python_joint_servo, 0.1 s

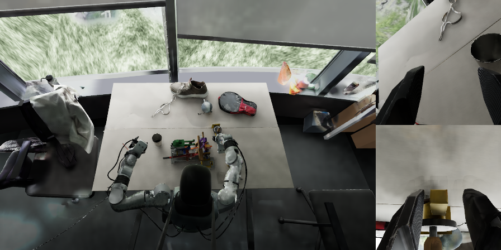R joints -94 -32 114 58 -56 -39 -2, 418 -139 27, 43 10 -90, -22 97 0, 38. L joints -140 128 -150 -13 -51 -2 -10, 304 299 155, 89 -15 -42, -36 -80 -47, 53. Camera -92 37 1154, 46 1 -89, 7 -100 2
right.servo_j([-1.639, -0.555, 1.984, 1.013, -0.985, -0.677, -0.041])
right.gripper.move(0.038)
left.servo_j([-2.436, 2.238, -2.616, -0.222, -0.886, -0.026, -0.170])
left.gripper.move(0.053)

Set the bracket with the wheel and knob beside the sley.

right.servo_j([-1.613, -0.491, 2.007, 1.140, -1.005, -0.703, -0.103])
left.gripper.move(0.054)
